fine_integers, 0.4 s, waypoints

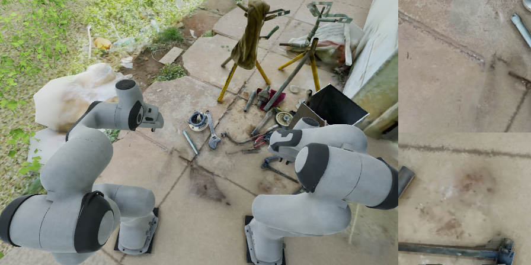R 312 -398 154, -18 7 -98, 38 92 0, 24. L 333 299 324, 1 -1 -100, 2 -100 1, 78. Camera -196 8 1134, 55 3 -83, 8 -100 1
31153,-39771,15448,-5743,-28924,-532,2447,33332,29904,32358,31305,242,135,7800

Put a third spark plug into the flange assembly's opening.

21352,-51435,14410,-8971,-27635,-1136,2412,33333,29905,32358,31304,244,135,7800
